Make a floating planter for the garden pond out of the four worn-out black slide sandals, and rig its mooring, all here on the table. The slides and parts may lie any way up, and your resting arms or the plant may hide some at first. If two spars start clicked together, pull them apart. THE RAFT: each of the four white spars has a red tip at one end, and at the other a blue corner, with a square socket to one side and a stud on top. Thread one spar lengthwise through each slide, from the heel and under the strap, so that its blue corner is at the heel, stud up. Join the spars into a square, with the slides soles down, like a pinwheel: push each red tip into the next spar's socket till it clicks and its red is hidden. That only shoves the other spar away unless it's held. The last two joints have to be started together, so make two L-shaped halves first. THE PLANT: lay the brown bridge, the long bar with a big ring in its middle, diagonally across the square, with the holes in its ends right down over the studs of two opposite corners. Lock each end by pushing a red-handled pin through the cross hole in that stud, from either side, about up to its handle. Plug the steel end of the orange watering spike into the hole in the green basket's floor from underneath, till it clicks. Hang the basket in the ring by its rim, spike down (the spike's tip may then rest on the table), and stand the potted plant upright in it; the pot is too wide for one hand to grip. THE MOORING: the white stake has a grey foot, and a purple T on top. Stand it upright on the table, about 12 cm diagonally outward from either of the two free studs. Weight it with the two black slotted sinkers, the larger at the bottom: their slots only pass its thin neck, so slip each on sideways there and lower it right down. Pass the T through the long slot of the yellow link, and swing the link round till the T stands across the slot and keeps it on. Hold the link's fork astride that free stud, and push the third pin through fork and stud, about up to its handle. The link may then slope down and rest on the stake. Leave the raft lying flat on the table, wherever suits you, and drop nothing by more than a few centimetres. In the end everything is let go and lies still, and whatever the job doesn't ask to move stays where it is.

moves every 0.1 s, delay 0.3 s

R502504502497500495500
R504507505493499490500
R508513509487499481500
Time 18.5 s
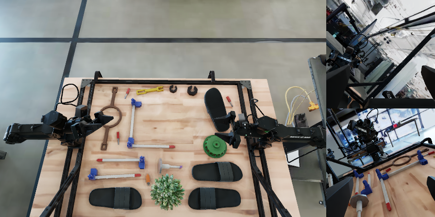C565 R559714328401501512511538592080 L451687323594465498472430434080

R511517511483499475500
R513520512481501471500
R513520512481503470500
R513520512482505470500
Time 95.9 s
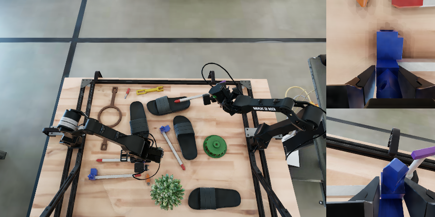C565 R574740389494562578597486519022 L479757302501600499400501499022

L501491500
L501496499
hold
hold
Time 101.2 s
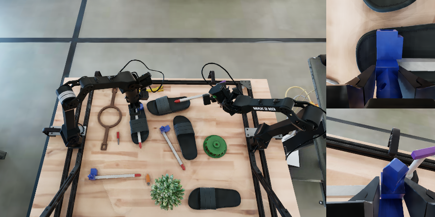C565 R573741389494562578597486519022 L466751371500600499518499402022

R468510496500500503490
R468508497
R468507497499500502490
R467506496500500502490
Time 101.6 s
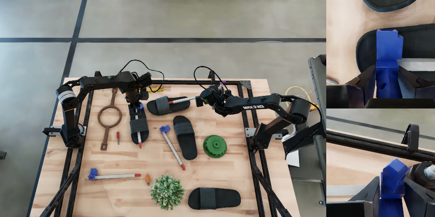C565 R562745388491562578598490519022 L466751371500600499518499402022

R467505495500500502490
R467503496500500502490
R468502495499501502490
R467502494499501502490
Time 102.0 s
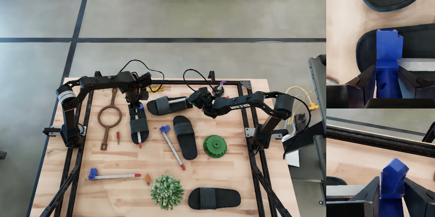C565 R549748387489562578598492519022 L466751371500600499518499402022

R474502495500500503490
R481502497500500503490
R491501499
R497500500
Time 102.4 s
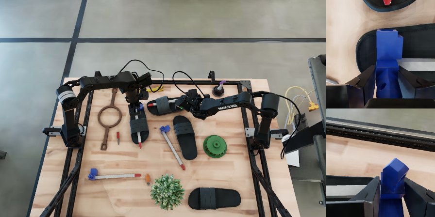C565 R536749385488562578598496519022 L466751371500600499518499402022

R500501500
hold
hold
hold
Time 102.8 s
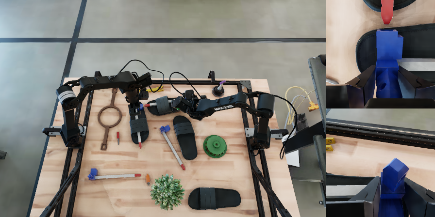C565 R534750385487562578598497518022 L466751371500600499518499402022

hold
R496501499
R492502499500500502490
R491501498
R491501498
R490501498
R491501498
R491501498
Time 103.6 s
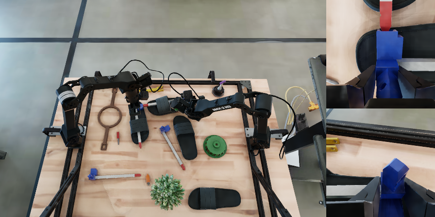C565 R531750384486562578598498519022 L466751371500600499518499402022

R491501498
R491500498500500501490
R491500498
R491500498
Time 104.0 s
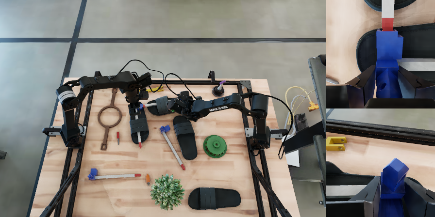C565 R527751383486562578598498518022 L466751371499600499518499402022

R491500499
R495500499
R497500499
hold
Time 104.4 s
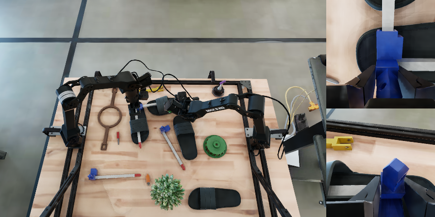C565 R524751383486561578598499518022 L465751371499600499518499402022

hold
R501500500 L501499500500500500516
R503500500 L501499500500500500516
R502500500499500500516 L502500500500500500514
R501499501499500500516
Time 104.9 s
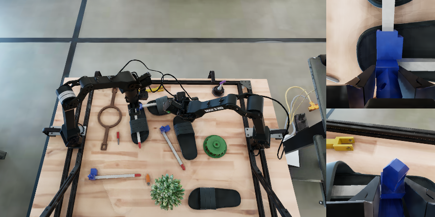C565 R524751383487561578598498518022 L465751371499600499518499402023

R500499500500500500514 L498501501
L497501501
L497501501
L498501500
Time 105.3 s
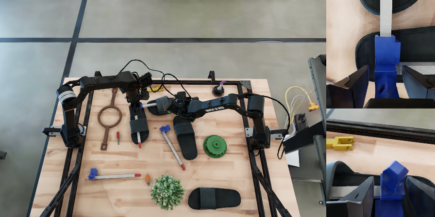C565 R524751383486562577598499518036 L467750370501600499518499402037

hold
L498490500
L498480500
R501490499 L498468501
R500477500 L498462500
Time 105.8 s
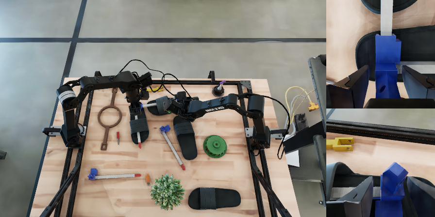C565 R524751383486561578598499518036 L467750371501600499518499402037

R505460498496499502500 L500467495499497500500
R509449495492499503500 L501477489497494500500
R516450491485498504500 L505489473494485500500
R521454489480497505500 L509497458492478500500
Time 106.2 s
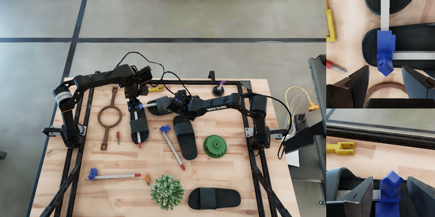C565 R525743382486563577598499519036 L466736370500600499519499402037

R528473484474497506500 L512501445490472502500
R532488481470497506500 L513500440488469503500
R531498481469497505500 L513500437488468504500
R529501482471497505500 L513500437488468505500
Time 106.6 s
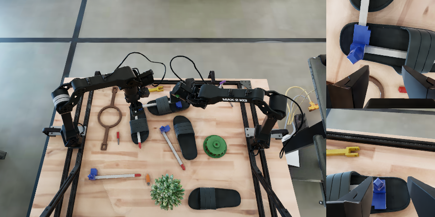C565 R533725378479579557597511519036 L470733355501599489544490411037

R520501487479498503500 L514503438488469506500
R513500491486499502500 L514506439487469507500
R506499496494500501500 L514512439487470508500
R502499498 L513517440487471509500
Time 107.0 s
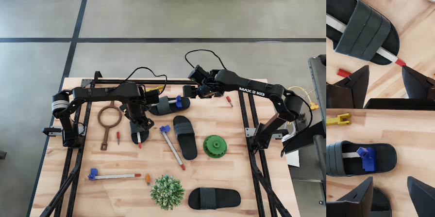C565 R544725371473594522596525513036 L476733329503597474579482441037

L513522443488472511500
L513524445488473511500
L511522453490478510500
L509518460492482509500
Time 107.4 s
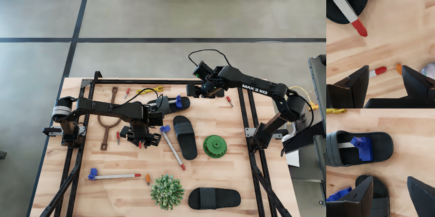C565 R546724370472594517596526512036 L482740302505591458598488485037

L506512473494487507500
L502510482496491506500
L502505493498496502500
L500502499
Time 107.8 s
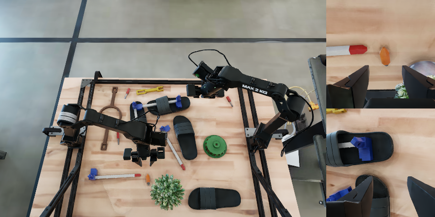C565 R546724370472594517596526512036 L485747288506587450600499509037

L499501501
hold
hold
hold
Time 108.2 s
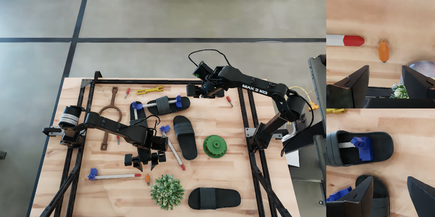C565 R546724370472594517596526512036 L486747286506586449599500511037

hold
L499508497501498500500
L499515493501496500500
L500523488500495501500
L502526485500495501500
L501524487500497501500
L501519489
L501513493
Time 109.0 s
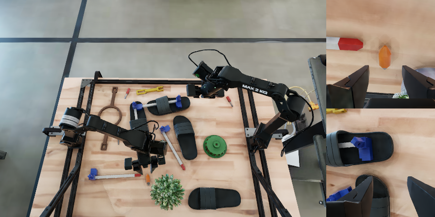C565 R546724370472594517596526512036 L486755282508586450599500517037

L501511494
L500506497500499500463
L499503500500499500463
L500501501500500500476
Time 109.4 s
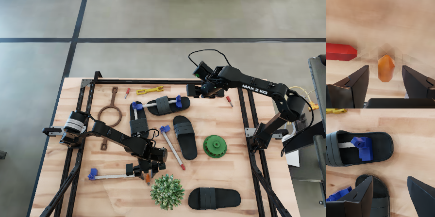C565 R546724370472594517596526512036 L486761279509586450598500518037

L500500501500500500483
L500500500500500500483
L499500500500500500483
L500491500
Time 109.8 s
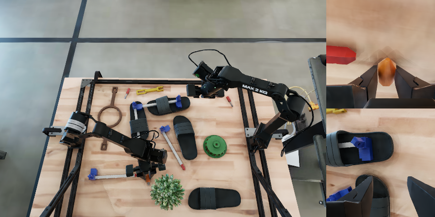C565 R546724370472594517596526512036 L486762278509586450598500518018

L499483500
L500480500
L499483500
L500491500
L499497500
hold
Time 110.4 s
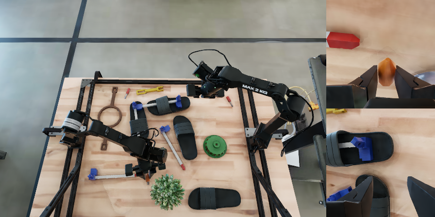C565 R546724370472594517596526512036 L486755278509586450598500518018

hold
L499493505
L498485509
L499466506
L499451502
